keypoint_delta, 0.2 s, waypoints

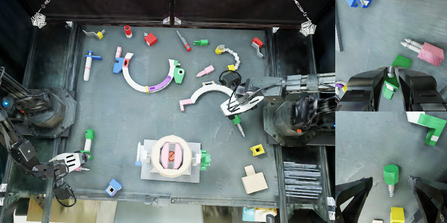R 262 951 257, 3 100 -9, 91 1 41, 56. L -304 955 95, 44 88 20, -87 47 -17, 12. Camera 1008, 0 96 27, 100 0 0

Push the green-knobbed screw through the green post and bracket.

R501510499498500496506500501 L500500500510495502490505498
